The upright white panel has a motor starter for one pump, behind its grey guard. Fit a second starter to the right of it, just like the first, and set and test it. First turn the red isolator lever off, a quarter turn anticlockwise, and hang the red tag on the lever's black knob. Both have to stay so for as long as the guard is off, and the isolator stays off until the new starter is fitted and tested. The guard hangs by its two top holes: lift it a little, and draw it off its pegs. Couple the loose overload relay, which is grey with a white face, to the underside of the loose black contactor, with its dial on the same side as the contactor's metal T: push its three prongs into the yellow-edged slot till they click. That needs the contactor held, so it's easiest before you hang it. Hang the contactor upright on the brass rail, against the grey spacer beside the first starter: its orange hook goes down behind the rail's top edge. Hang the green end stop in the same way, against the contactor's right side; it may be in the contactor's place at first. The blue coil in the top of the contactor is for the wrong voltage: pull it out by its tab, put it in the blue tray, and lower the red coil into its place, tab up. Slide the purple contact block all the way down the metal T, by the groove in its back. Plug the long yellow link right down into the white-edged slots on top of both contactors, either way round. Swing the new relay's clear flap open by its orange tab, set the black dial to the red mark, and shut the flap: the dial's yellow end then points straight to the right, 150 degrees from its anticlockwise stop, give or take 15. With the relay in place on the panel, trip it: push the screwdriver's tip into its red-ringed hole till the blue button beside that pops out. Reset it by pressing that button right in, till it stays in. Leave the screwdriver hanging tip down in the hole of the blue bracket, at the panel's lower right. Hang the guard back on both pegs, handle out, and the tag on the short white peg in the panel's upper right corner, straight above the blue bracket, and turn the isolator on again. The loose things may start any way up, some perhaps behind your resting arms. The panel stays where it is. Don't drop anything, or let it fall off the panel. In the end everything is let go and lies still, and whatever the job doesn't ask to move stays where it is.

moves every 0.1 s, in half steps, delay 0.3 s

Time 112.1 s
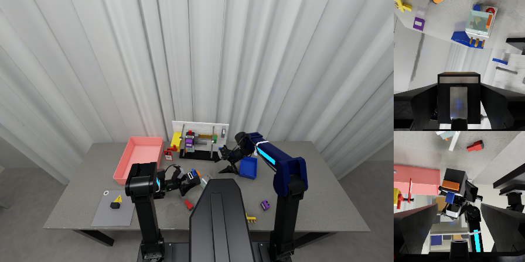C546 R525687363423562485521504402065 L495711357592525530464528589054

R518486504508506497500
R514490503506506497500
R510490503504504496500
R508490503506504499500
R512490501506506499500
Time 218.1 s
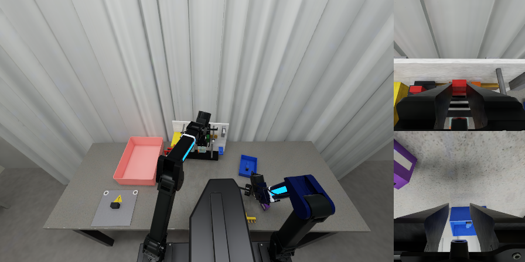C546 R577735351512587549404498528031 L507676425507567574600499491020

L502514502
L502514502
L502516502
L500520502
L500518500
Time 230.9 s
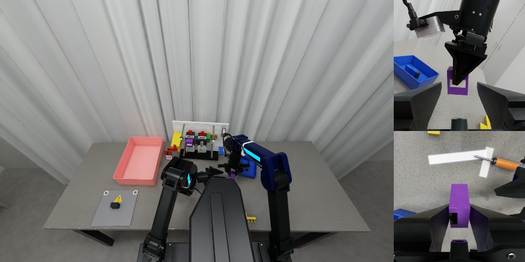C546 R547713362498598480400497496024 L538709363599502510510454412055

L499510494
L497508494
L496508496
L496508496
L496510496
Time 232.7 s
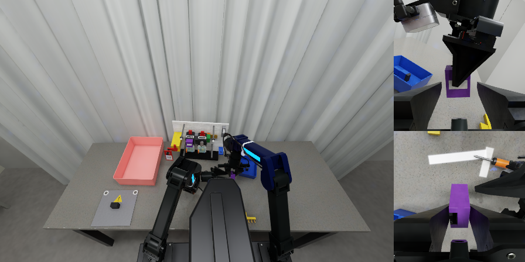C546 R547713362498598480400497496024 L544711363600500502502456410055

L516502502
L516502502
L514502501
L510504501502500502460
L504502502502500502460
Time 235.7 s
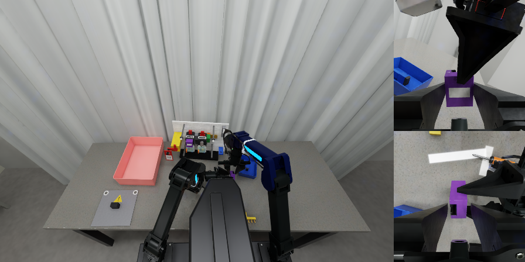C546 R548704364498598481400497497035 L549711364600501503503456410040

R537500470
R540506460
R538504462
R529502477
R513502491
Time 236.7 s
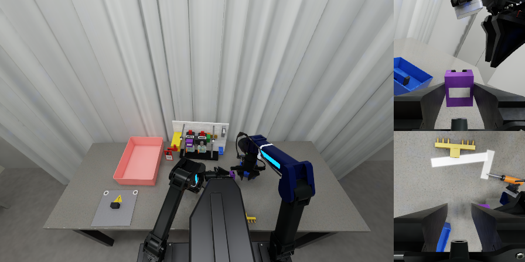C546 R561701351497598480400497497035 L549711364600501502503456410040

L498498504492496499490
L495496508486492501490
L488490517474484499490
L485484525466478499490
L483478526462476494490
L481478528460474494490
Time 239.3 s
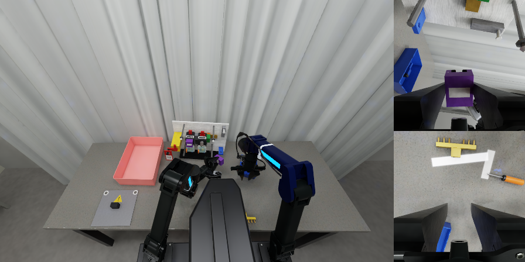C546 R561701351498598481400497496035 L529698385572502569486403518040

L472478521475476465490
L472478521475476465490
L472478521476478463490
L472478519478478462490
L472480519480476462490
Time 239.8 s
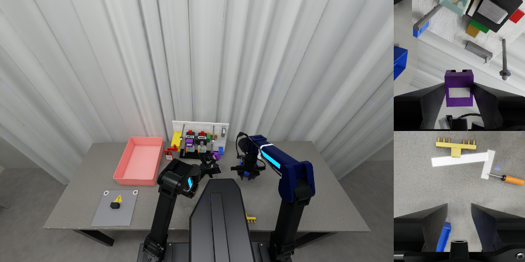C546 R561701351498598481400497496035 L523694389559502581459415532040

L472478519480476462490
L472478519482478460490
L472476519484478458490
L472476517486476458490
L470476517486476458490
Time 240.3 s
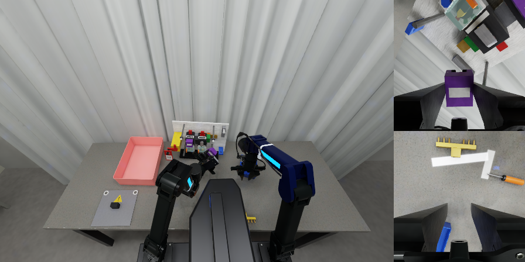C546 R561701351498598481400497496035 L518691393545502589432436536040

L470476517488478459490
L470476517488478457490
L470476517490478457490
L470476517492478457490
L470478515494478457490
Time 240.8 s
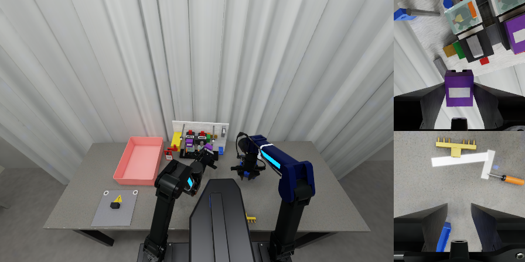C546 R561701351498598481400497496035 L512688397530501595411464528040

L473478513496478459490
L478482520497482466490
L483486528499486474490
L490490521499492486490
L492500519499496494490
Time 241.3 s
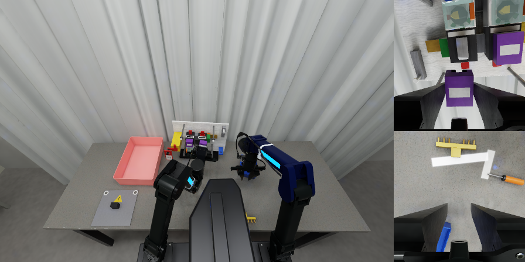C546 R561701351498598481400497496035 L506684401514499599401494514040

L494502519
L496502522
L498502518
L498500518
L498500518
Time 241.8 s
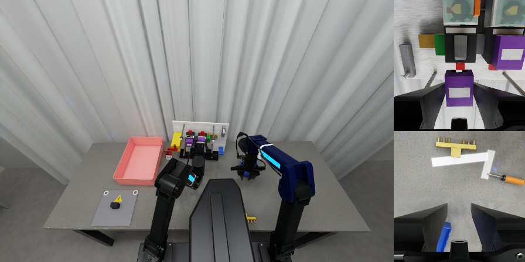C546 R561701351498598481400497496035 L505684406511499599401501511040

L498498518
L497498512
L497498506
L496498502
L498496502
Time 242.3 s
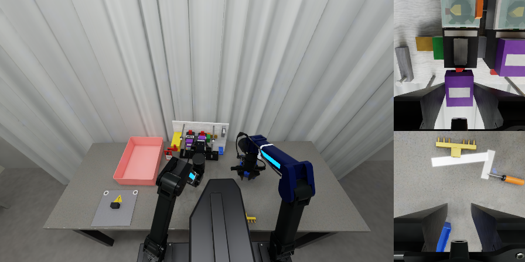C546 R561701351498598481400497496035 L506685409512499599401501512040

L498496502
L498496502
L498496502
L498498502
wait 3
L498500500498498502490
L500500498495496506490
L500500498496496504490
L500496498
L502498502
L504500504
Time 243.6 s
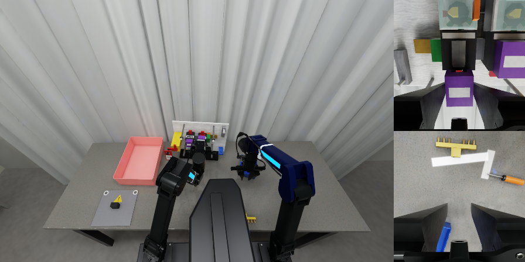C546 R561701351498598481400497496035 L505685410509501600400500509040

L503502506
L503508506
L504512502
L502512500
L502512500
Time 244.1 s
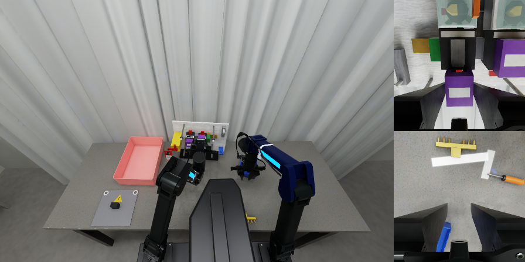C546 R561701351498598481400497496035 L505685411509501600400500509040

L502510500
L502514500
L502516500
L502518500
L502518500
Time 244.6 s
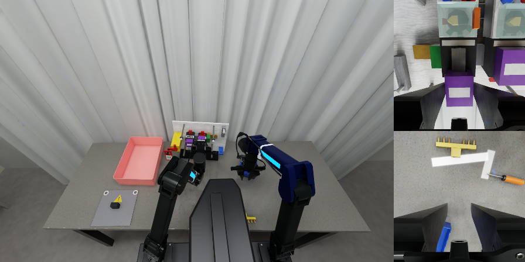C546 R561701351498598481400497496035 L505689411509502600400500509040

L502518500
L502522500
L500526500
L500524500
L500516500
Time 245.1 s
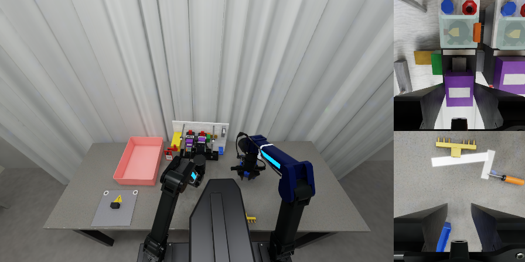C546 R561701351498598481400497496035 L506692411509500600400500509040

L500510500
L500512500
L500514500
L500510500
L500506500
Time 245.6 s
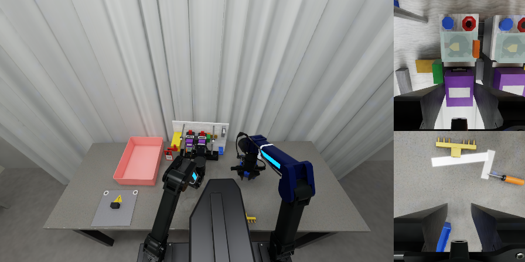C546 R561701351498598481400497496035 L506696411509501600400500509040

L500506500
L500506500
L500506500
L500506500
L500504500
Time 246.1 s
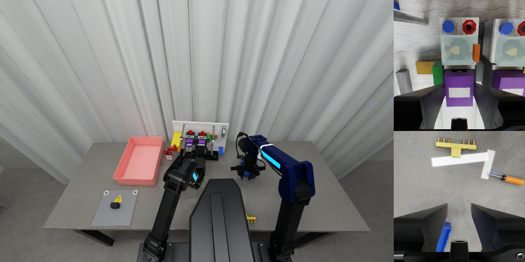C546 R561701351498598481400497496035 L506697411509500600400500509040

L500504500
L500504500
L500504500
L500504500
L500504500
L500504500
L500504500498502502516
L500504500498500502516
L500504500500500502514
L500490498
L500486498
L502488498
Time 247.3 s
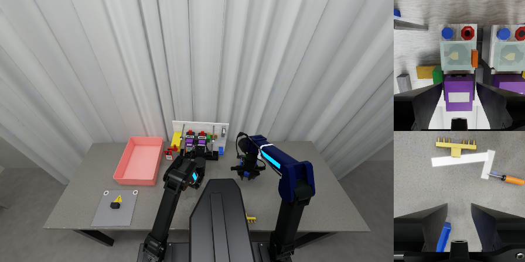C546 R561701351498598481400497496035 L505699411510504599400499510054

L500492500
L500494500
hold
hold
hold
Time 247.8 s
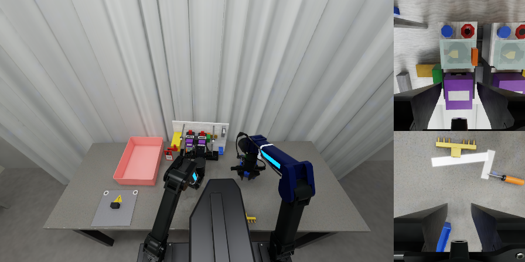C546 R561701351498598481400497496035 L505698411510501600400499510054

hold
R499518492502500498500 L498500482
R498538482506502499500 L498500462
R497556474508502499510 L495498449
R495562473512504499510 L491494447500500500500
R495566471514504499506 L487494446
R495542487510504499500 L491494467
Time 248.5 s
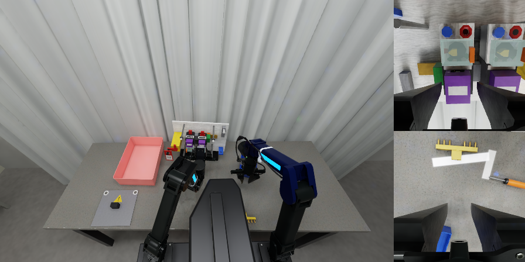C546 R561709345499598482400498497041 L505698404510502599400499510054

R497540486510504499508 L478488484496498502500
R498550476512504499508 L461478488490498503500
R500562460510504499500 L449476489487498505500
R498544478510504499500 L465490492489500505500
R496518500510502501500 L461492492485500505500
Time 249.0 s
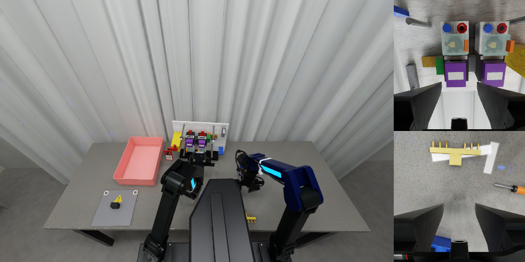C546 R561722337500599488400499499051 L499694397508504600400498508054

R497502510506502501500 L447484491483498504500
R497500506 L431474491481496504500
R500500504 L455490491486498503500
L457494486484500502500
L448490481480500502500
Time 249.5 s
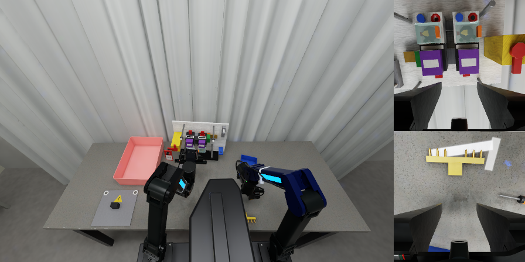C546 R561726335499600492400499500052 L486687395504514599400495505054

L434478479480498500500
L459492484486500499500
L462500478484500498500
L451492471482498498500
L439480468482496496500
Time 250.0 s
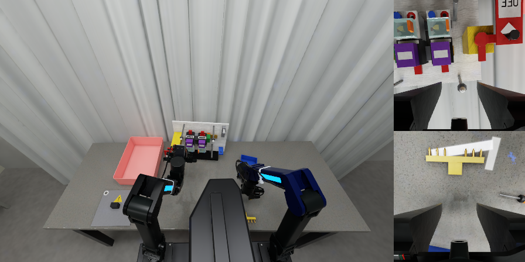C546 R561726335500600492400500500052 L474683391502525597400494504054

L442486462479496494500
L444494456477498494500
L450494459481498494500
L471498473486500495500
L478498478488500495500
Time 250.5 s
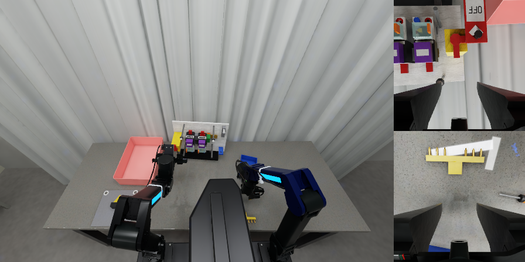C546 R561726335500600492400500500052 L460678383499537593400496500054

L478494478490500495500
L476492477492498495500
L484494480492500495500
L487496485492500495500
L491494489
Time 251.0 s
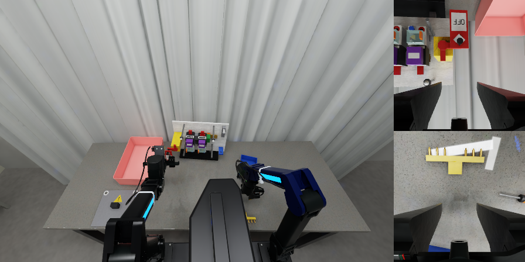C546 R561726335500600492400500500052 L453677377498544590400499499054

L493496491
L491494491496500498500
L491494489
L491494489496500498500
L495496491
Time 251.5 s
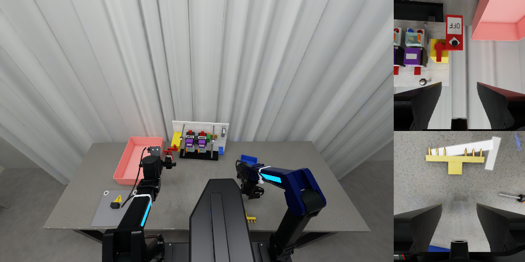C546 R561726335500600492400500500052 L450677374498547588400501498054

L498496496
L502496500
hold
L502496500
hold
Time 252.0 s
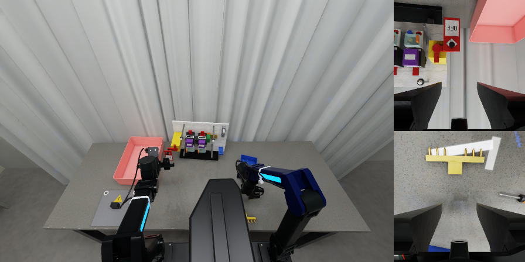C546 R561726335500600492400500500052 L449676373498548588400501497054

hold
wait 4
R499514488504500500500
R500530476
R502544460506502499500
R505552454510504499500
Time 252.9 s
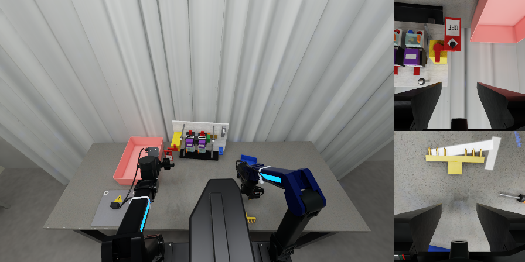C546 R561727334500600493400500500052 L450676373499548588400502498054

R504546460512504501500
R503546474510504501500
R500544484510502501500
R500542484506502501500
R501528490
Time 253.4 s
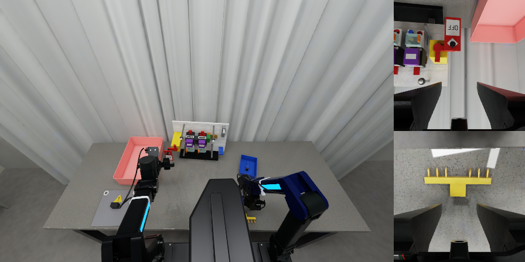C546 R562737324500600497400500502052 L450676373499548588400502498054

R500524498
R500524500
R500522498
R500518498
R500516498
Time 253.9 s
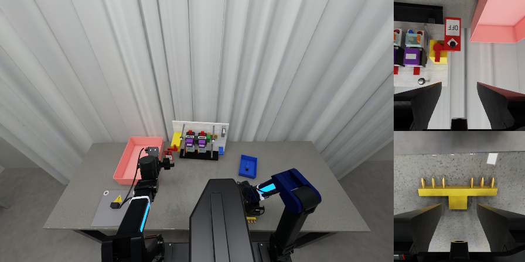C546 R562745322500600500400500503052 L450676373499548588400502498054

R502516496
R502518496
R502516496
R502508498502500500460
R502502496502500500460
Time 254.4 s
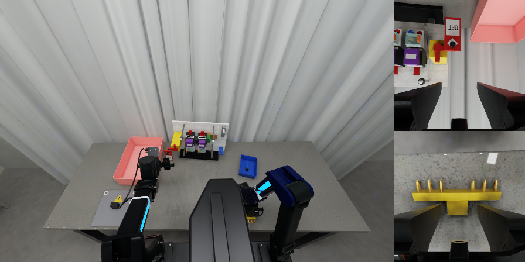C546 R562749322500600500400500503052 L450676373499548588400502498054

R502502496500500500461
R500502496500498500471
R500500496500498500471
R500500496500500500471
hold
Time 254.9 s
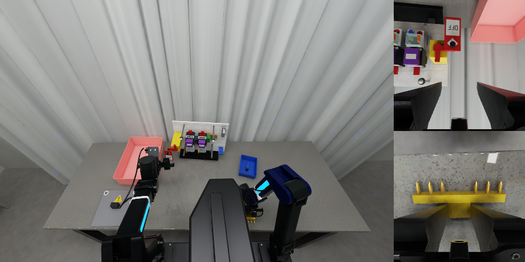C546 R562750322500600501400500503030 L450676373499548588400502498054

hold
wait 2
R500480500498498500490
R500458502
R490456523500484500490
R482466538500474500490
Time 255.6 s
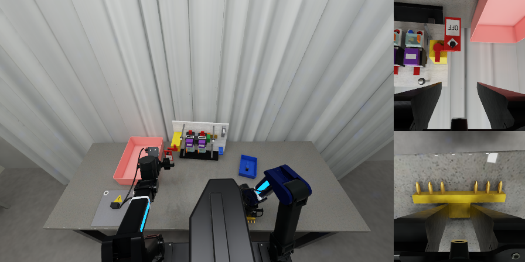C546 R562748322500600501400500503030 L450676373499548588400502498054

R474482554500462500490
R474492562500458500490
R471498567502454500490
R469498567502452500490
R469498567502452500490
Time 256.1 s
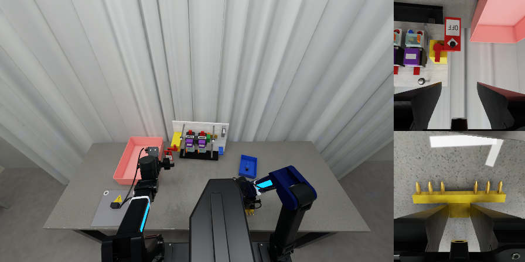C546 R559743332500600501401500483030 L450676373499548588400502498054

R469496567500452500490
R469496567500452500490
R472496561500454500490
R482498538500468500490
R485504531500474500490
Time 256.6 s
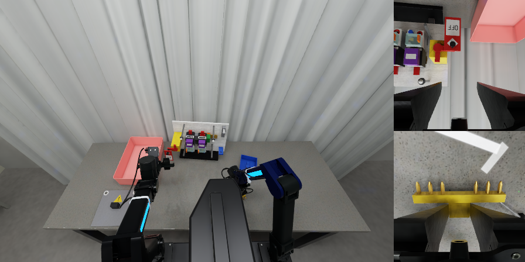C546 R552743350499600502415500447030 L450676373499548588400502498054

R485508529500476500490
R485506531502480500490
R490510519500488500490
R493516509500494500490
R495518506
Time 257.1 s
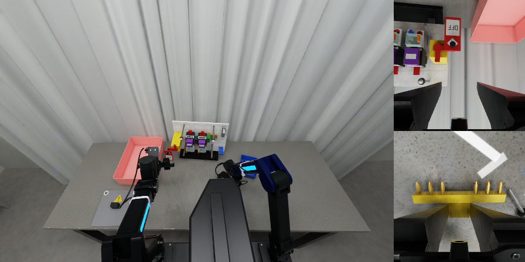C546 R549744357499600502426501433030 L450676373499548588400502498054

R493516507
R493514509
R493512509
R495512510
R495510510
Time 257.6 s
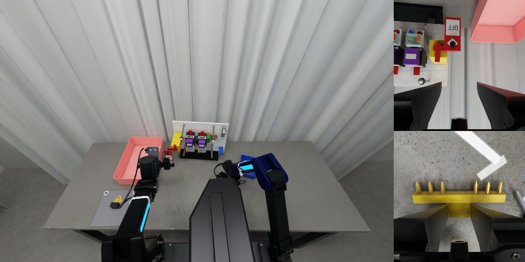C546 R549748357500600501427500431030 L450676373499548588400502498054

R495504508
R495500508
R495502508
R495502508
R495500508
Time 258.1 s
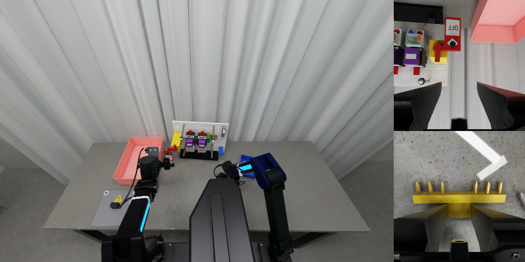C546 R549750357500600501428500431030 L450676373499548588400502498054

R495500508
R497500506
R498500504
hold
R498500502500498502516
R498500502500498502516
R500500500500498500514
R503500494
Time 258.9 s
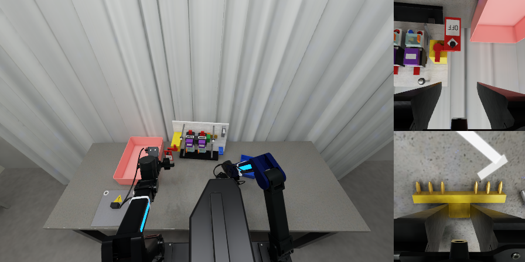C546 R548750358499600502428501431031 L450676373499548588400502498054

R503500494
R503500494
R503500494
R502500496
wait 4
R502482498 L510508501496506504500
R502462498 L520514502493512507500
R502436502504502502500 L532526501489520511500
R504424504508504505500 L540532500485524513500
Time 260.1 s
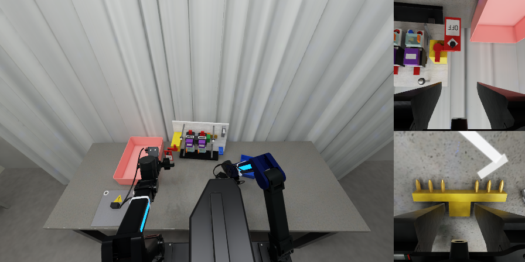C546 R548750358499600502429501430044 L450676373499548587400501498054

R506428501506504505500 L538530498487522513500
R518434498513508507500 L538530498486524515500
R529434495519512510500 L540532498486526515500
R528438501523514512500 L538530498487524513500
R527436509529516513500 L540530498489526513500
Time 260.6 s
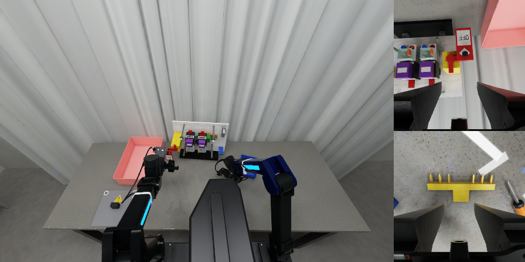C546 R551733356497600507427503432044 L459683373509558581402492516054

R530434505531516513500 L542532498488528515500
R527438509529514513500 L538530498489526513500
R529436511529514511500 L539530496489526513500
R531432507529514511500 L543532496489530513500
R529434507529512511500 L539532496489528511500
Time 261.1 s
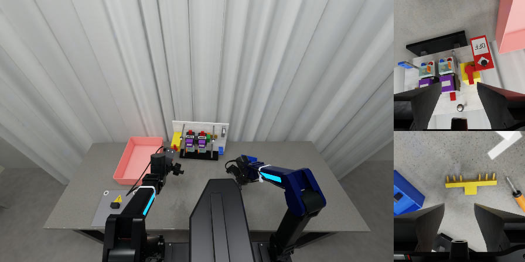C546 R560719355492596527420510441044 L467689373518566573408485536054

R529434507529512511500 L541530494489528511500
R532430505531512509500 L543530494489530511500
R531430507531512509500 L539530494491528509500
R532430505531512507500 L545536493489532511500
R534428503531510507500 L553540493489538513500
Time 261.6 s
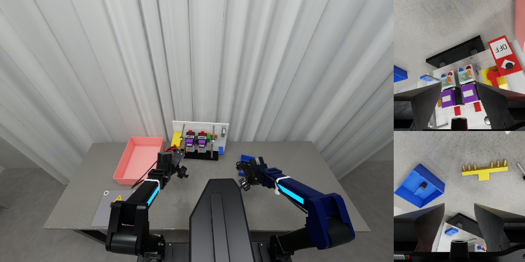C546 R567707354491589545414516451044 L475695373525573564418482554054

R527438507525508507500 L559544492487542513500
R519452506519506506500 L560546488487544511500
R507474507512502503500 L560546488487546511500
R499484506508500503500 L560544488487546509500
R497490508 L558544486487546509500
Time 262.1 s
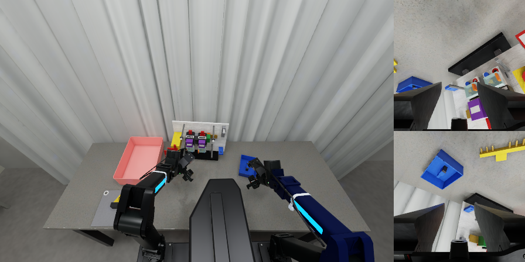C546 R575694353493579561410521463044 L488705372535581547440481578054

R497488508506500503500 L558544484487546507500
R497488508506500503500 L558546482487546507500
R497488508506500503500 L558544482487546505500
R499488508 L556544482488546503500
R499492506 L556544480488548503500
